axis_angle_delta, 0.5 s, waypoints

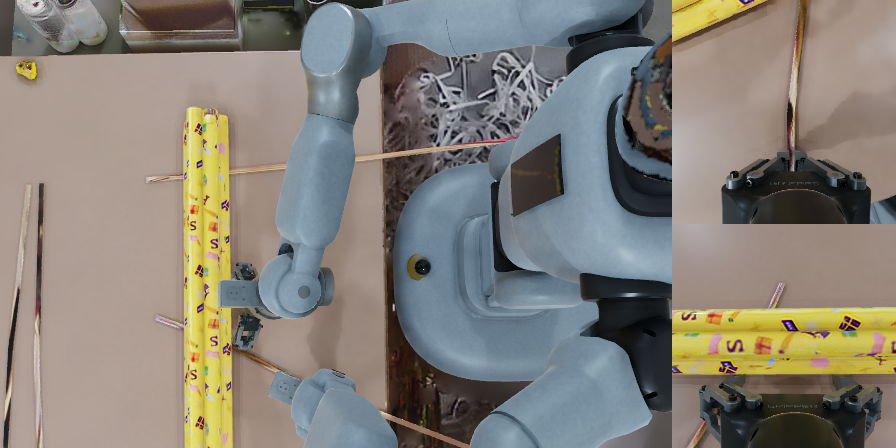R 520 131 15, 42 5 -90, 2 -100 -5, 102. L 347 281 13, 1 -1 -100, -36 -93 0, 6. Camera 333 203 1361, 0 -17 -99, -100 1 0

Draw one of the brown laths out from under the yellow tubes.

right position: 0.1 0.0 -0.1; rotation: 0.22 -0.80 -0.56 0.3
left position: -3.2 0.0 0.0; rotation: 0.30 0.86 -0.42 0.3; gripper: 0.1
